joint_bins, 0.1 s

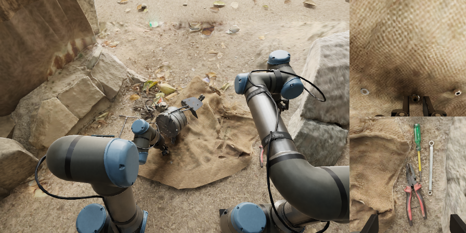R joints -89 -90 -97 -92 80 22, 450 -474 282, -14 -21 -97, -32 -92 24, 87. L joints -97 -104 -138 -22 69 239, 384 28 25, 6 -34 -94, 92 38 -8, 21. Camera -112 -24 1110, 55 0 -83, -1 -100 -1

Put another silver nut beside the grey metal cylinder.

128 128 128 128 128 128 255 129 127 128 128 127 129 62
